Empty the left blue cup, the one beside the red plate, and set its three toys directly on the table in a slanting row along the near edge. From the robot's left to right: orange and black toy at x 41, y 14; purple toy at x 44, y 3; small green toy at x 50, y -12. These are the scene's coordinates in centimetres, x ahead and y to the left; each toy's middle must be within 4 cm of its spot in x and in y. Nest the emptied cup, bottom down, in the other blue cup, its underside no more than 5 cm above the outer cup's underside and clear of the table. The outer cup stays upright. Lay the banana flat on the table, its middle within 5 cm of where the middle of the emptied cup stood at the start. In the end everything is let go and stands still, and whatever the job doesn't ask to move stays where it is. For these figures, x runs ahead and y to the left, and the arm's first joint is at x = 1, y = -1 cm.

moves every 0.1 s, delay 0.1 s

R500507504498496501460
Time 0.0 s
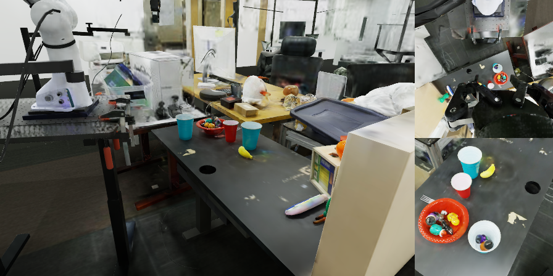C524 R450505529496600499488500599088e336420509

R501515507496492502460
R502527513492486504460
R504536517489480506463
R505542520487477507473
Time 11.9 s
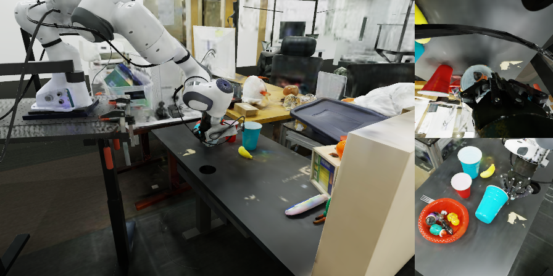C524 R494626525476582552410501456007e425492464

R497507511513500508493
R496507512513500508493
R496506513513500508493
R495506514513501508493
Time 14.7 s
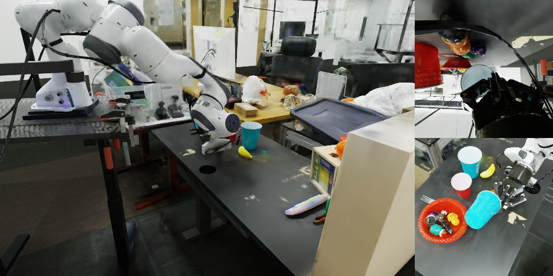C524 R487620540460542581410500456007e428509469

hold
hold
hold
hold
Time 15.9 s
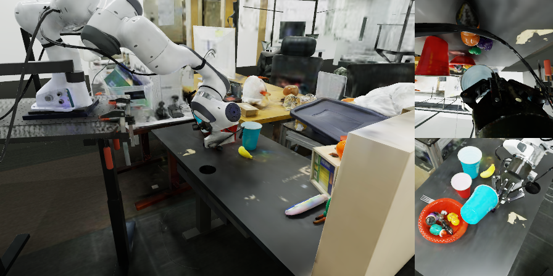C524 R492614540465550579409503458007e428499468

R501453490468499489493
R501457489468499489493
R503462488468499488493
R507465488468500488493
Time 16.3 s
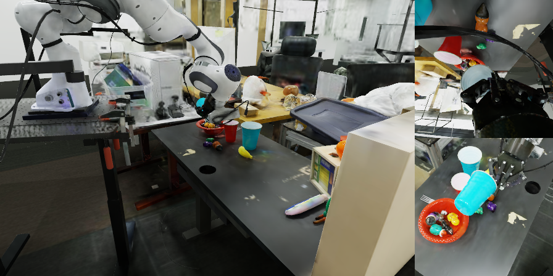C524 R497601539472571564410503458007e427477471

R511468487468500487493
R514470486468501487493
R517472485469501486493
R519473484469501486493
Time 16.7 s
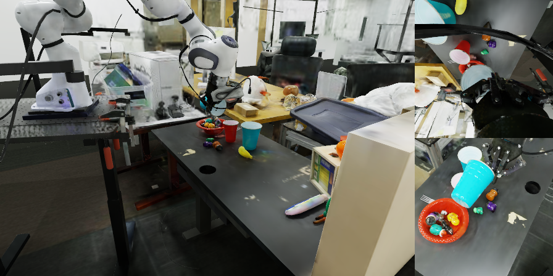C524 R502592538481588544410502456007e426461480

R521474484470502485493
R523474485470502485493
R524475487471502485493
R525476488472502484493
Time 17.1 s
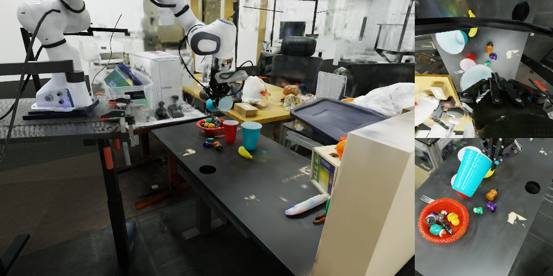C524 R510587534492598518410501456007e425451494

R527478490473502484493
R529479491474502484493
R531481492475502484493
R533483493475502484493
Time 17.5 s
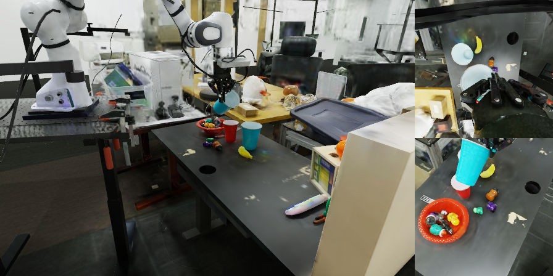C524 R518582530505599491410500456007e425446507

R532485493475501484493
R532487493475501484493
R532490494476501485493
R533494496476501485493
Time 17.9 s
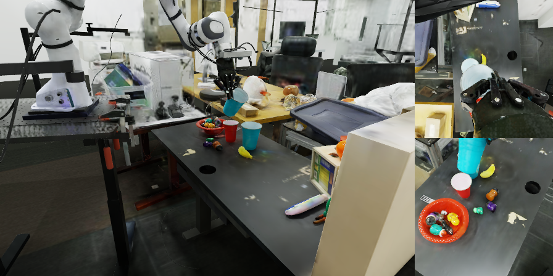C524 R527577527518592466410501456007e426446518

R533499497477501485493e512523540
R532503498479501486493e513527538
R526505500483501488493
R524506501486500489493
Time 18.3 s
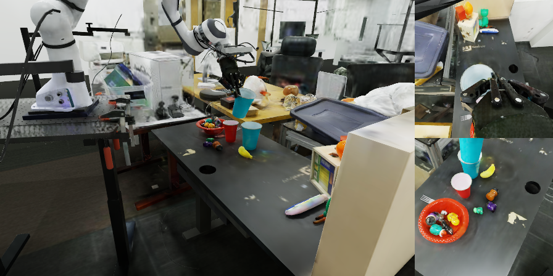C524 R534575524528579446410501456007e427450528

R521506501488500490493
R519506500489500491493
R517506501490499491493
R514506503493499493493
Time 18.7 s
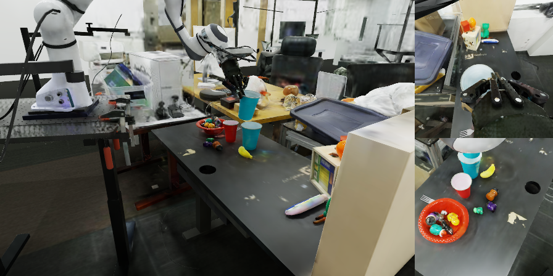C524 R539575523532570436410502457007e429455534

R513506504493499493493
R514505503492499493493
R513505503492499493493
R510506504495499494493
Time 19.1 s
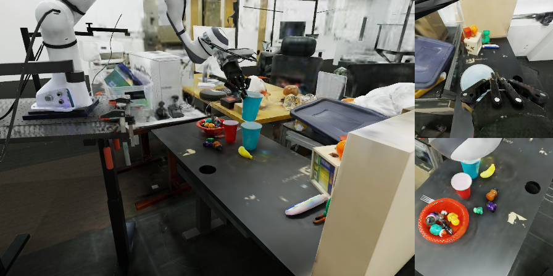C524 R541575522535563431410502456007e431459537

R508507505497499495493
R506506505499499495493
R505505504499498496493
R504505504500498496493
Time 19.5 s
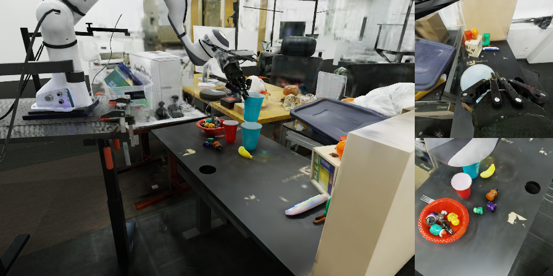C524 R543576522536560429410502457007e431461539

R503505505500498496493
R502505505500499497493
R501505504
R501503503
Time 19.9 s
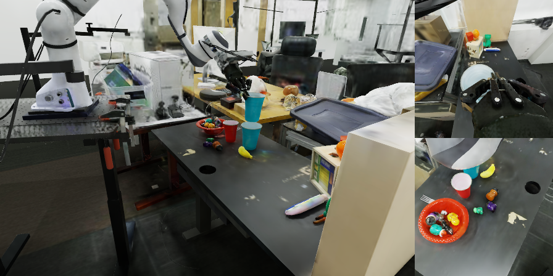C524 R543576523538558428410504456007e432462539

R502501501
hold
hold
hold
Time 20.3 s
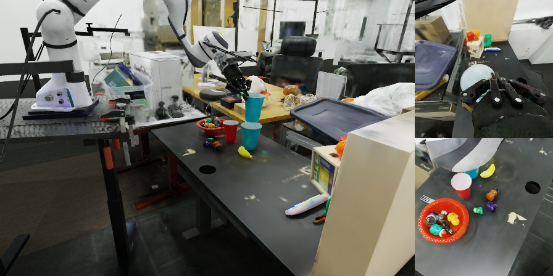C524 R544577523538558428410505456007e432462539

hold
hold
hold
hold
hold
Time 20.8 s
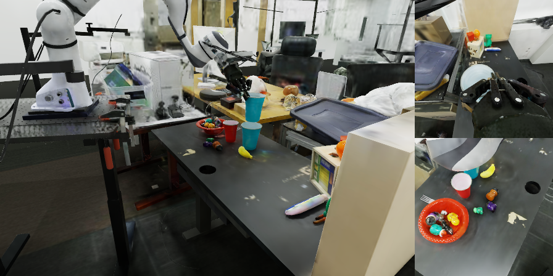C524 R544577523539558429411505456007e432462539

R498505502502500501493
R497509504504500501493
R497517504503500501493
R496524503
R496531502
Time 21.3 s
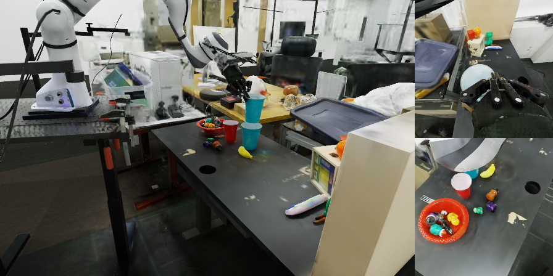C524 R544579524539560430411505455007e432463539

R498534502
R501535502
R503532502
R504523501
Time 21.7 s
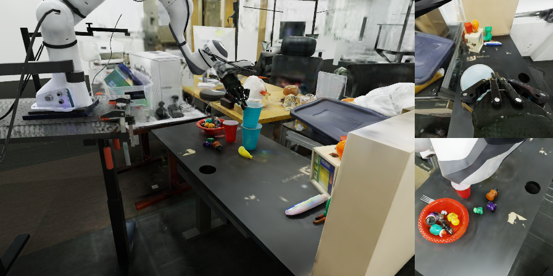C524 R542589524538561430411504455007e434468540

R505519501
R505516501
R504514501
R504511501
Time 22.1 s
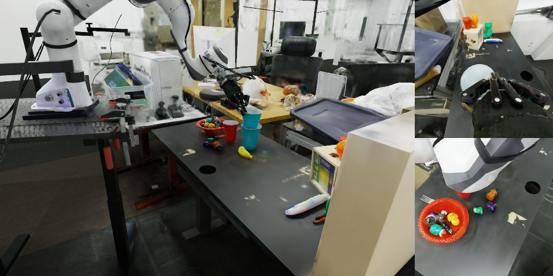C524 R542595524538561430411504455007e436474540

R503510501
R503509500
R503509500
R503507500
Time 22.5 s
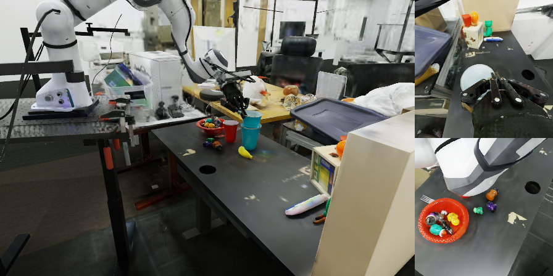C524 R542598524538561430411504455007e437476541

R503507500
R503506501
R502505501
R502503500
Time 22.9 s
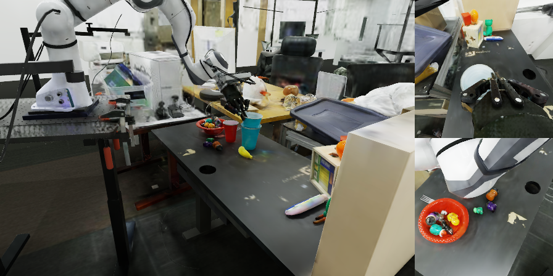C524 R543600524538561430411505455007e437478541

R502502500
R501502500
hold
hold
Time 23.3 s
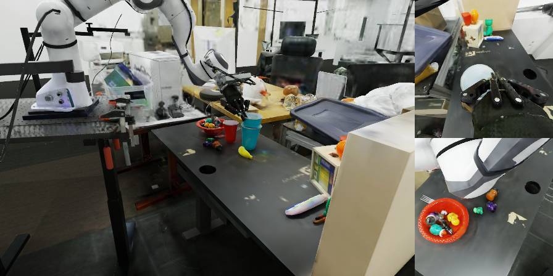C524 R543601524538561430411505456007e437479541

hold
hold
hold
hold
